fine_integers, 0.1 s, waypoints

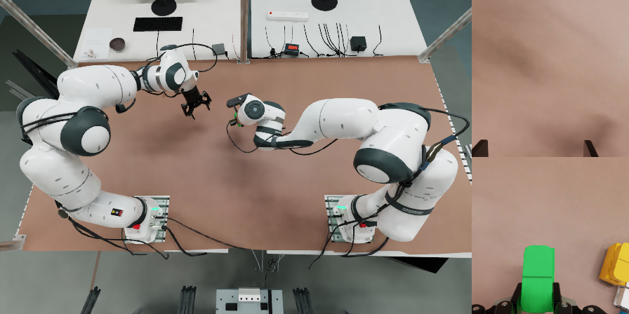R 459 28 136, 39 14 -91, 37 -93 1, 31. L 487 231 155, -28 -20 -94, 57 -82 1, 89. Camera -46 36 1054, 31 2 -95, -1 -100 -2
45896,2786,13607,-29497,-5699,-6471,3134,48698,23084,15505,28513,8835,-5099,8940

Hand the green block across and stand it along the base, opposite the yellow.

46508,-3900,14088,-29668,-4530,-6557,4,49291,24086,17766,28559,8943,-5172,8940
